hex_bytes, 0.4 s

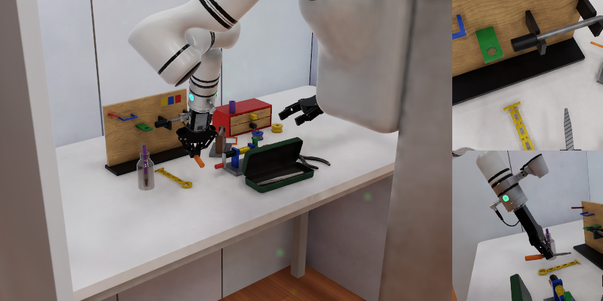R 160 465 1317, -82 33 -46, -44 14 89, 66. L -71 508 1203, -14 93 35, 95 2 32, 7. Camera 578, 0 39 92, 100 0 0

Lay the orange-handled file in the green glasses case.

8008008008008008000006967EB67E6F28B4B94FFF
